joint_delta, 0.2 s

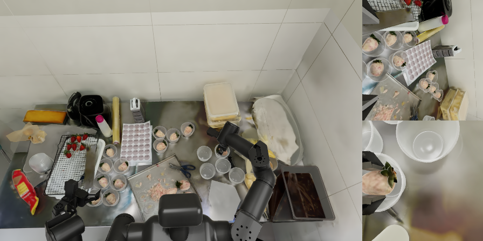R joints -97 -36 113 -75 -57 63 37, 527 -285 56, 0 -1 -100, 82 -58 0, 42. L joints 34 26 76 -152 25 71 -68, 253 438 257, 76 -30 -57, -37 -93 0, 107. Camera -84 -7 1345, 55 -1 -83, -1 -100 0

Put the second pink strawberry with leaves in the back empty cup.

R522508499517501486492498
